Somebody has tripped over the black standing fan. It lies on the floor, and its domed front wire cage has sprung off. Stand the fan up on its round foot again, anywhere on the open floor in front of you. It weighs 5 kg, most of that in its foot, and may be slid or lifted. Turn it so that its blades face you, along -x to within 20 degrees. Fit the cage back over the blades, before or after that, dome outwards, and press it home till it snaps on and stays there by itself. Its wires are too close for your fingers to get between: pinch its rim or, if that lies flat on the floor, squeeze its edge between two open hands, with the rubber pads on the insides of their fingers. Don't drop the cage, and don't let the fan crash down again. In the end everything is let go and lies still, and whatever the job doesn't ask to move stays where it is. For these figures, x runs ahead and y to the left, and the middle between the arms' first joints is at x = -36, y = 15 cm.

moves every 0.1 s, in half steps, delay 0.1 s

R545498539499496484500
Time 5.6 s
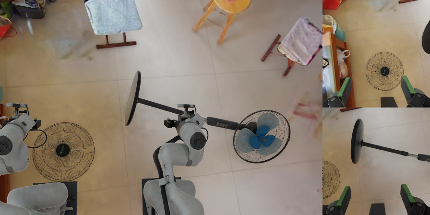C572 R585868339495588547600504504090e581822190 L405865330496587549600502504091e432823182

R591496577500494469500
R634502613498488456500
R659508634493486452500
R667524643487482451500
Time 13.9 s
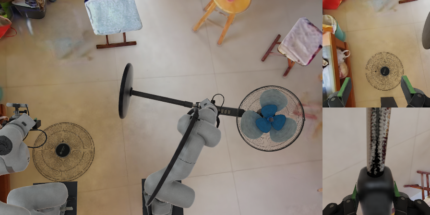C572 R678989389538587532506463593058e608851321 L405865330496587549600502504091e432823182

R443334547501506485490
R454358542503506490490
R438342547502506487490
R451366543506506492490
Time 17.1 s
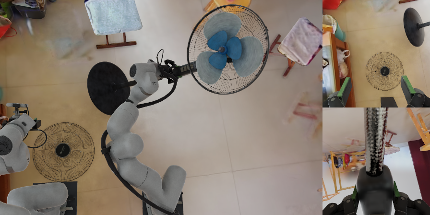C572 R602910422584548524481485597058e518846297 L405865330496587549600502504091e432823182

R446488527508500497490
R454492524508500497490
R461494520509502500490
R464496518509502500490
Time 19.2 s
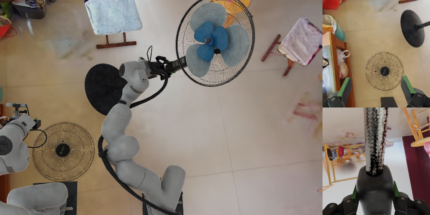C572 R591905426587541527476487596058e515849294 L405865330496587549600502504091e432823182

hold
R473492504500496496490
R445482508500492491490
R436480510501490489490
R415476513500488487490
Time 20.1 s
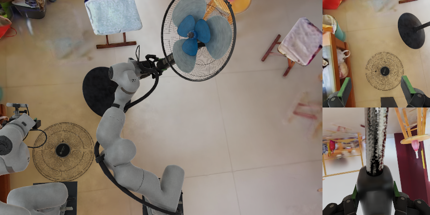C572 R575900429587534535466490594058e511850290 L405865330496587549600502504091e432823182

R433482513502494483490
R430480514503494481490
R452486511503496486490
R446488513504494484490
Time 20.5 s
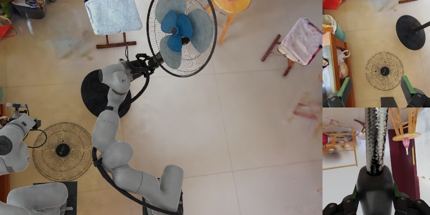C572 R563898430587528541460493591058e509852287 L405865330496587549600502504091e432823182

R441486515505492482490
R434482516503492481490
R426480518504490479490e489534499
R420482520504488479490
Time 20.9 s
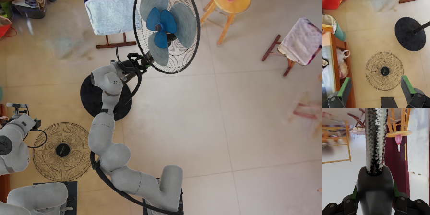C572 R551896431586522546453496588058e507855285 L405865330496587549600502504091e432823182

R425482520504490479490
R427484519504490479490
R430486518504490479490
R443486520505492480490
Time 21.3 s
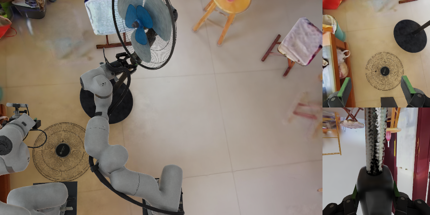C572 R536896433583515554445501584058e505858283 L405865330496587549600502504091e432823182

R441486519505492480490
R441482519507492481490
R449484521506492483490
R441484524507488481490e501532516
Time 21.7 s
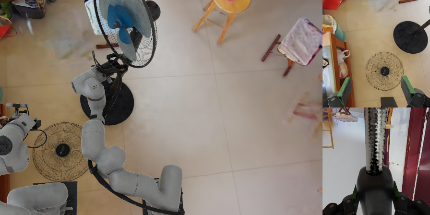C572 R524896433580509559441505580058e504862282 L405865330496587549600502504091e432823182

R432484524508486479490e501532516
R445486524506488483490
R443488520508488484490
R435484518509484482490
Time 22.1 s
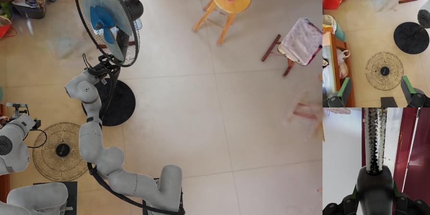C572 R512896433576503564436510576058e503865281 L405865330496587549600502504091e432823182

R447484520510486485490
R431486517511478483490
R419486513512472481490
R417484509512466481490
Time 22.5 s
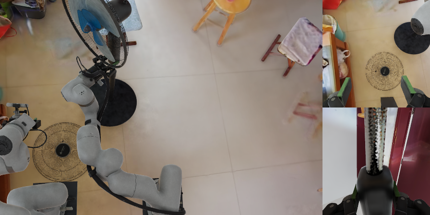C572 R505896431573498568432513572058e502867279 L405865330496587549600502504091e432823182

R411484507512458481490e484518456
R417480505511452483490e482510446
R427482503511448488490
R442480504509448491490
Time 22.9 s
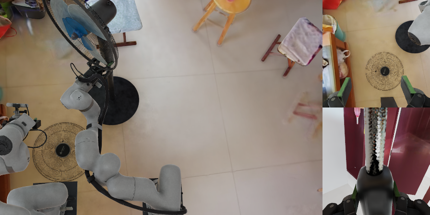C572 R496895430561489578423515562058e500868273 L405865330496587549600502504091e432823182

R447482502508448493490
R451484500508448493490
R449482499510446494490
R452482498509444496490e489560459
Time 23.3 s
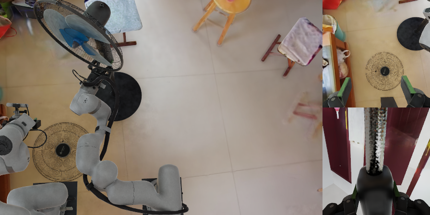C572 R496895431544486589413515546058e498869266 L405865330496587549600502504091e432823182

R450484497509444496490e492578467
R454484497508444497490
R455478495510446498490
R461478498512448499490e508616497
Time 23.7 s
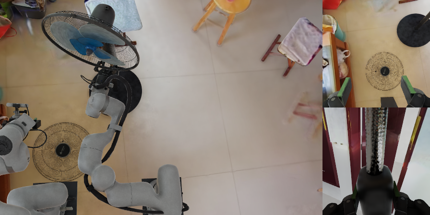C572 R502897434525486596404511526058e497877264 L405865330496587549600502504091e432823182

R462478503513448500490
R469480513512450504490
R475482523510452507490e502480519
R478484529509458509490e502448523
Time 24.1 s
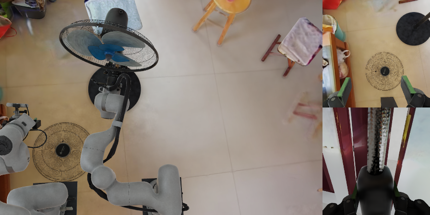C572 R511900435512485598401507513058e498886266 L405865330496587549600502504091e432823182

R477484531508464511490e502424528
R464478518504474506490
R471480508503484504490
R500480500502494505490e502416510
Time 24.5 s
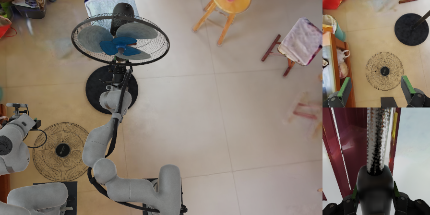C572 R514902441498484599400503498058e499882272 L405865330496587549600502504091e432823182

R507484504504494506490e503420515
R511482505502498505490
R518480509
R524480510
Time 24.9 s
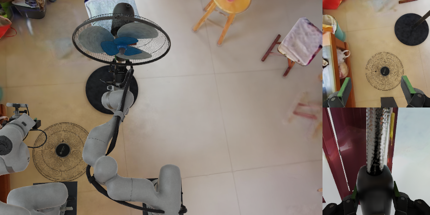C572 R514902441495484599400502495058e499876273 L405865330496587549600502504091e432823182

R529482513e511444523
R532482516504502506490e513446527
R537482519504502506490
R541480521502504505490
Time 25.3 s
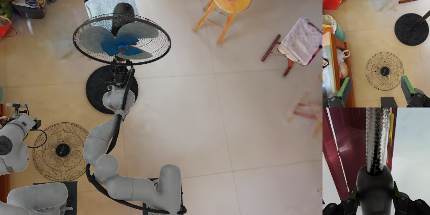C572 R514903442494485599400502494058e500872274 L405865330496587549600502504091e432823182

R543478522502504505490
R541478521502504505490
R539474520504506506490
R537472519504506506490
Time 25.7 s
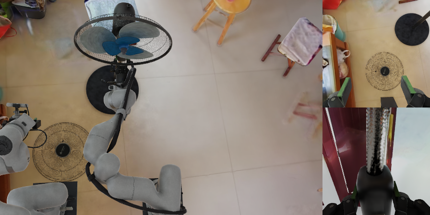C572 R515903442493486599400502493058e500870275 L405865330496587549600502504091e432823182

R537468519504506506490
R500500500500500500490
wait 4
Re500500500
Re500500500
hold
R501500498500500500533 L490550511491494491500
R500500496500500500533 L478598522484488483500
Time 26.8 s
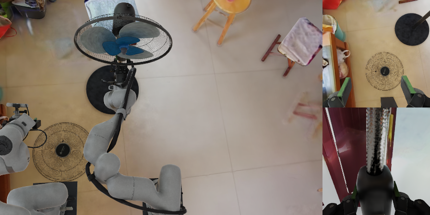C572 R515903442493486599400502493058e500869275 L405866330496587549600502504091e432822183

R502500492500500500533 L468642533476480477500
R501498489500500500526 L460666543472476472500
R504498466502500501516e494478472 L459674546471474469500
R505500442502500501507e490474453 L458674548471474469500
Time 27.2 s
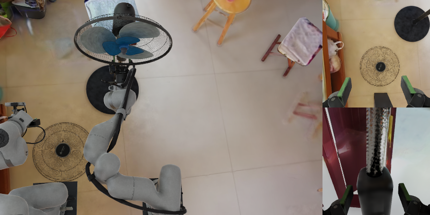C572 R515904442493487599400502493087e500869274 L402884333502592539599493512091e429814192

R509512402504506509500 L459674546470474471500
R514520370506514514500 L464674545472474472500
R524534360511528530500 L466672545472476477500
R534544362516540539500e489476398 L462670544472476479500
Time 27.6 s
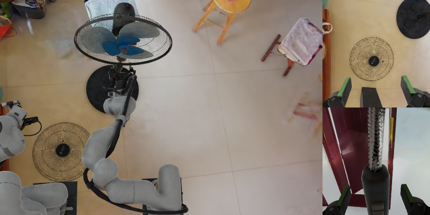C572 R516909431497487599400497496090e498869266 L397909336512595527594480528091e423801216

R544552374517548547500e497464422 L455672540471476486500
R552552385516554548500 L451676536473474491500
R559548393512560551500 L451678531473472495500
R561544397508562551500 L452682527475472501500
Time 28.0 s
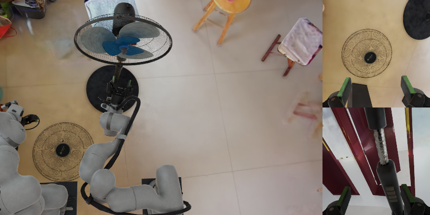C572 R518920412520482596405473515090e497868254 L393933339520597517586475544091e417797246

R559542397504564549500 L454684524476472503500
R559542397502566550500 L456686520478472507500
R558544399502568550500 L460688518480472508500
R555548405500570549500 L461690516482472509500
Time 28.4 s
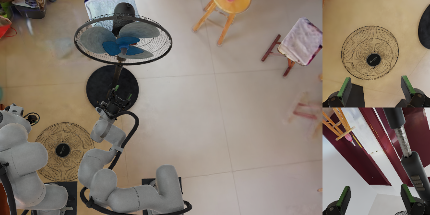C572 R523930397550487586423449537090e498861252 L388958340518598509577480561091e418804278

R551552414500570549500e521436560 L460690513485474508500
R545556420498572548500 L458690512489474508500
R543560423498572548500 L461688511491472509500
R539564423498572548500 L462688512494472508500
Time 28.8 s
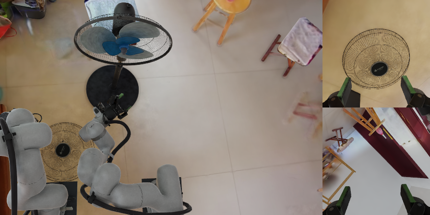C572 R528939384575502566452432556090e500854257 L383984340513599503567489574091e416821301

R534566423499572547500 L467688512494472508500
R529570421498572544500 L467688512495472509500
R527574420498572544500 L467690512496472512500
R524576418501572543500 L467690512498472513500
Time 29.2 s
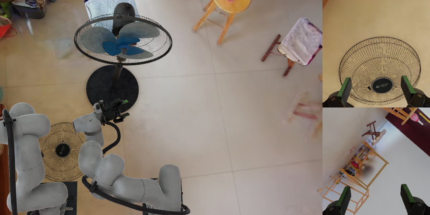C572 R532948374590522539490425566090e502851267 L379999339509600500555495583091e409843315

R524578418501572543500 L468690511500472513500
R521578419502572541500 L467690508501470516500
R516556438501554530500 L474640511503478513500
R511532456500536518500e518490536 L482588513503484508500
